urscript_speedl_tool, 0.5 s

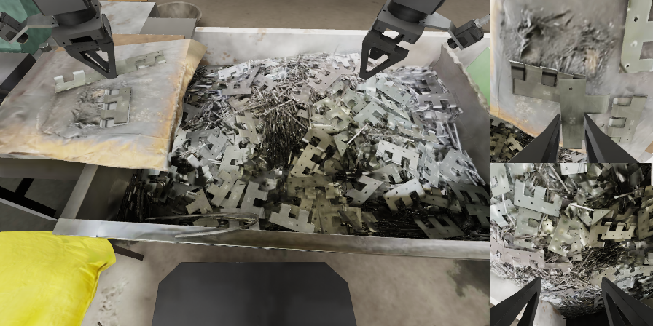R 236 257 369, -7 100 5, -52 1 -85, 66. L -251 255 353, -1 100 0, -38 -1 93, 24. Base. Camera 503, 0 86 51, 100 0 0

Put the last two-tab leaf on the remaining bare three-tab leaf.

speedl(in_tool([0.000, 0.000, 0.000, 0.00, 0.00, 0.00]), a=5) # right
rq_move(87) # right
speedl(in_tool([0.153, 0.128, 0.027, 0.00, -0.01, -0.12]), a=5) # left
rq_move(221) # left
set_base([0.000, 0.000, 0.002])
